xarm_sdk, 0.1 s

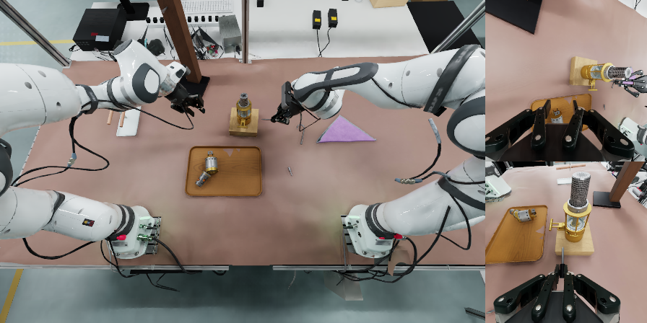R 468 -131 131, 4 57 -82, 100 -7 0, 12. L 445 220 225, 0 -40 -91, 1 -91 40, 52. Camera -53 17 935, 35 1 -94, -1 -100 -1
right.set_servo_cartesian([468.0, -131.2, 131.2, 179.9, -34.5, 86.3])
right.set_gripper_position(120)
left.set_servo_cartesian([445.4, 219.9, 224.6, 156.1, 0.2, 0.4])
left.set_gripper_position(501)

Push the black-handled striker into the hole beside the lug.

right.set_servo_cartesian([502.4, -111.9, 118.3, 179.9, -34.5, 83.0])
right.set_gripper_position(4)
left.set_servo_cartesian([445.5, 219.9, 224.5, 156.1, 0.2, 0.5])
left.set_gripper_position(502)
